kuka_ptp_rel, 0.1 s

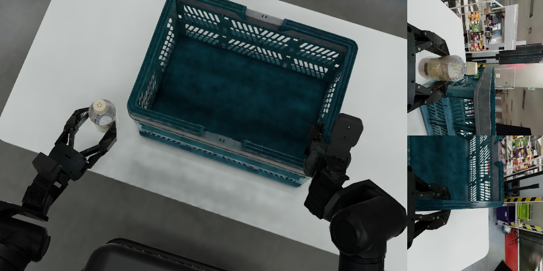R joints -5 -23 6 -119 -66 67 -50, 503 -216 221, 68 -1 -73, -1 -100 0, 19. L joints 26 17 0 -84 15 -29 -15, 401 286 134, 96 -24 -13, -24 -97 -2, 53. Camera 150 -47 1333, 22 7 -97, 32 -95 0

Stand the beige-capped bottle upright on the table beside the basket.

R: GRIP(7.7)
L: PTP_REL {A1 -2.88, A2 -1.76, A3 -0.91, A4 7.06, A5 -0.10, A6 -4.41, A7 -0.56}
L: GRIP(47.6)
